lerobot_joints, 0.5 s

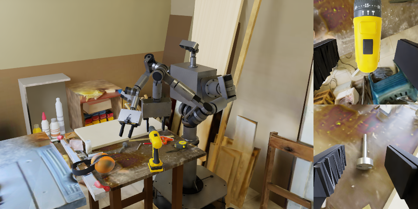R joints 152 -96 -107 -77 18 81 16, 492 30 79, 57 41 -71, 59 -81 -1, 50. L joints 5 55 -59 -67 -85 121 61, 482 350 247, -7 -18 -98, -92 39 0, 72. Camera 1237 1479 870, -53 -78 -34, -83 56 0
{"right_j1.pos": 151.7, "right_j2.pos": -96.3, "right_j3.pos": -107.0, "right_j4.pos": -76.6, "right_j5.pos": 17.7, "right_j6.pos": 80.6, "right_j7.pos": 16.4, "right_grip.pos": 70, "left_j1.pos": 5.4, "left_j2.pos": 54.7, "left_j3.pos": -58.6, "left_j4.pos": -66.6, "left_j5.pos": -84.7, "left_j6.pos": 120.7, "left_j7.pos": 61.1, "left_grip.pos": 100}

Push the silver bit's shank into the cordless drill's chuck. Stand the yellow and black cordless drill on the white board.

{"right_j1.pos": 150.8, "right_j2.pos": -97.0, "right_j3.pos": -108.3, "right_j4.pos": -71.7, "right_j5.pos": 17.3, "right_j6.pos": 75.2, "right_j7.pos": 15.9, "right_grip.pos": 69, "left_j1.pos": 9.9, "left_j2.pos": 55.1, "left_j3.pos": -58.5, "left_j4.pos": -70.3, "left_j5.pos": -84.2, "left_j6.pos": 118.2, "left_j7.pos": 59.8, "left_grip.pos": 100}
